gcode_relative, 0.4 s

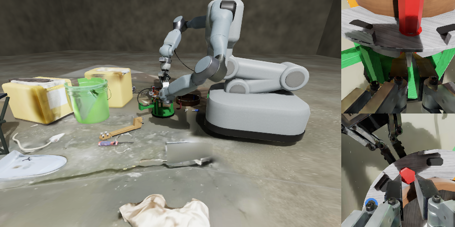R 374 21 227, 2 28 -96, 99 -13 -2, 16. L 371 31 152, 31 -84 -45, -94 -35 1, 7. Camera 43 1275 603, 20 -89 -40, -98 -22 0

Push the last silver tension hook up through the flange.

T1 G91 G1 X-1.9 Y0.5 Z0.2 A-0.4 B-0.1 C-20.8 S10.6
T2 G91 G1 X-0.1 Y0.0 Z-0.5 A0.0 B0.0 C0.0 S0.0
